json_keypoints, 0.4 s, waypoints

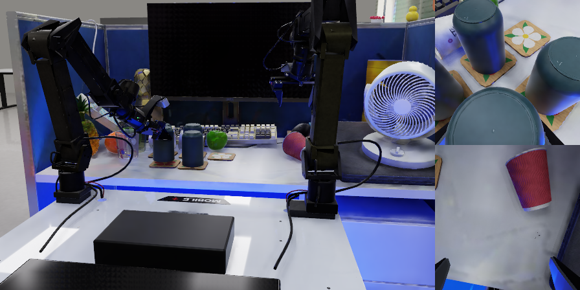R 329 -249 206, 39 10 -91, 22 -98 -2, 87. L 325 160 93, 59 -56 -58, -69 -72 -1, 67. Camera -877 -197 362, 96 15 -23, 15 -99 0
{"right": {"points": [281.8, -260.9, 315.8, 317.2, -196.6, 206.9, 340.4, -301.0, 205.3]}, "left": {"points": [254.1, 228.0, 162.2, 294.9, 129.2, 92.4, 355.1, 191.6, 93.3]}}

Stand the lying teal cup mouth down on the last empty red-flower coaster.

{"right": {"points": [281.7, -260.9, 315.7, 317.1, -196.4, 206.7, 340.5, -301.3, 205.3]}, "left": {"points": [254.9, 227.0, 149.9, 298.6, 130.9, 81.8, 350.9, 183.4, 81.7]}}
